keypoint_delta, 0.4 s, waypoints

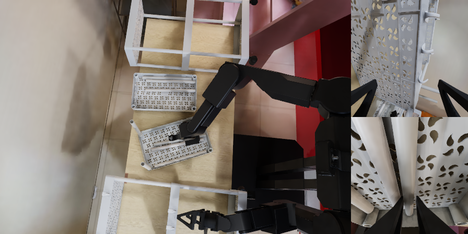R 100 1263 241, 29 96 5, -17 0 99, 20. L 40 1095 -115, -92 38 10, -38 -92 3, 99. Camera 1285, 0 97 26, 100 0 0

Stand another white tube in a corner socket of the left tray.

R502504499498501498496501507 L500500500498496500502504500
